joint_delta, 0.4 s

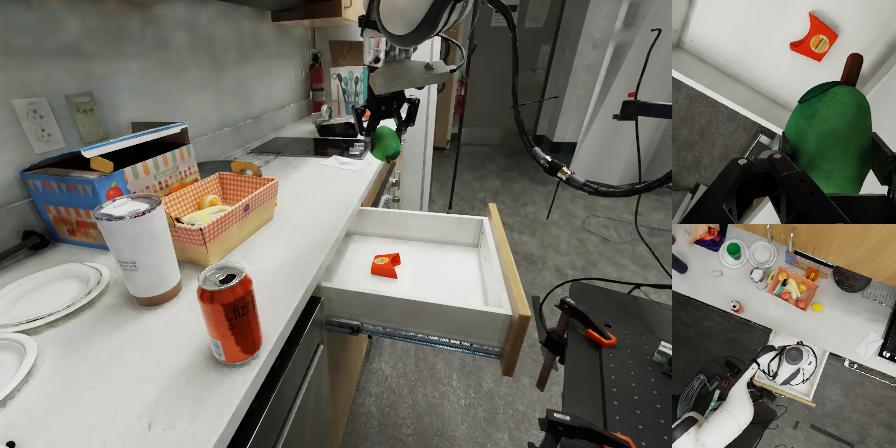R joints -8 10 -4 -112 -12 128 37, 605 -163 361, 8 -19 -98, 67 73 -8, 59. Camera 294 497 543, 50 -73 -46, -84 -55 -4

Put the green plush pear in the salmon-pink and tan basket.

R515525532571520496398460
